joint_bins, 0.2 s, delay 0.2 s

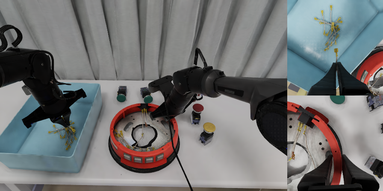R joints 24 124 -90 -1 41 -5, 452 -101 62, 32 12 -94, 47 -88 5, 18. L joints -13 105 -79 -1 61 -52, 370 209 126, 14 -3 -99, 60 -79 11, 1. Camera -2 -16 552, 75 0 -66, -1 -100 -1

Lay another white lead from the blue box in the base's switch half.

128 128 127 128 129 128 32 113 131 121 130 131 115 0
